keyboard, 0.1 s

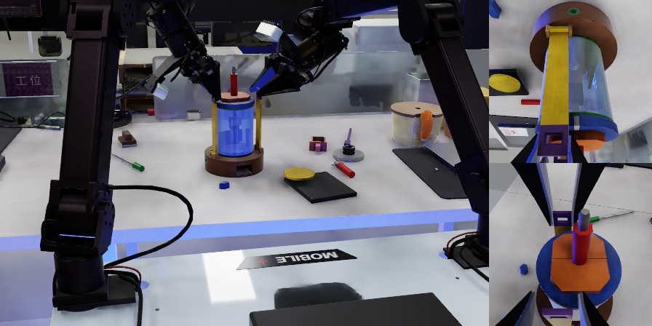R 30 277 1160, -81 50 -31, -36 0 93, 33. L -54 275 1129, 47 86 19, -36 -1 93, 20. Camera 437, 0 35 94, 100 -1 0

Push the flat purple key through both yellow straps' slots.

R> d10 r2 w5 k1 e1 l2 L> x2
